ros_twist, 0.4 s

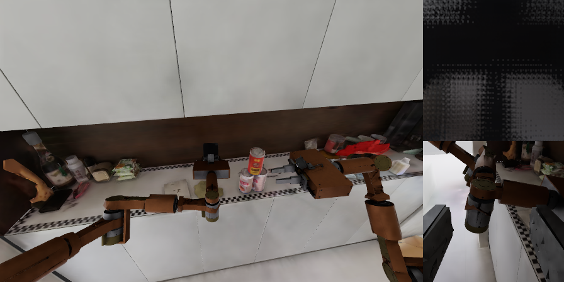R 438 -194 292, 2 98 -17, 100 -2 0, 34. L 702 16 156, 98 2 -20, 2 -100 0, 76. Base. Camera 114 4 618, 86 1 -52, 0 -100 -2

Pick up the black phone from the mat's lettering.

right_twist: {linear: {x: 0.000, y: 0.000, z: 0.000}, angular: {x: 0.00, y: 0.00, z: 0.00}}
right_gripper: {position: 0.034}
left_twist: {linear: {x: 0.000, y: 0.000, z: 0.000}, angular: {x: 0.00, y: 0.00, z: 0.00}}
left_gripper: {position: 0.070}
cmd_vel: {linear: {x: -0.024, y: 0.042}, angular: {z: -0.067}}
